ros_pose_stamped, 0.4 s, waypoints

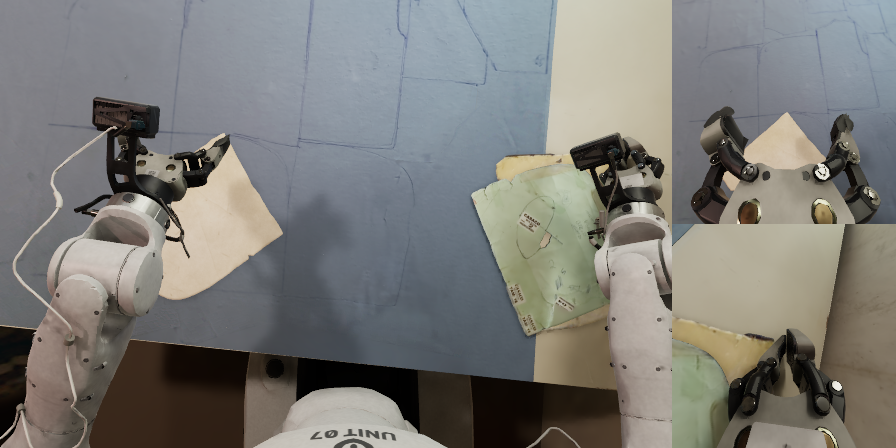R 463 -456 20, 83 -21 -52, 22 -73 65, 0. L 456 248 182, 80 -12 -59, -14 -99 0, 120. Camera 300 -2 865, 4 4 -100, 0 -100 -4
right_pose: {position: {x: 0.4634, y: -0.4558, z: 0.0196}, orientation: {x: 0.830, y: 0.264, z: 0.416, w: 0.259}}
right_gripper: {position: 0.0000}
left_pose: {position: {x: 0.4557, y: 0.2476, z: 0.1816}, orientation: {x: 0.889, y: -0.061, z: 0.452, w: 0.034}}
left_gripper: {position: 0.1202}

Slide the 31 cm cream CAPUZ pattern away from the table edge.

right_pose: {position: {x: 0.4641, y: -0.4556, z: 0.0086}, orientation: {x: 0.830, y: 0.264, z: 0.417, w: 0.259}}
